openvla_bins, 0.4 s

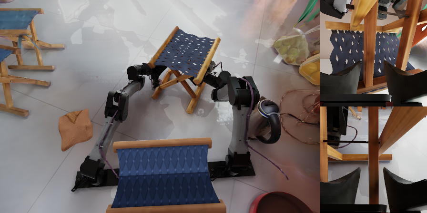R 180 -195 989, -84 -51 18, 54 -76 36, 51. L 41 -225 878, 97 5 -24, 21 -66 72, 51. Camera 850, -2 -52 -85

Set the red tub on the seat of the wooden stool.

155 139 105 124 131 124 152 107 135 142 83 114 127 152
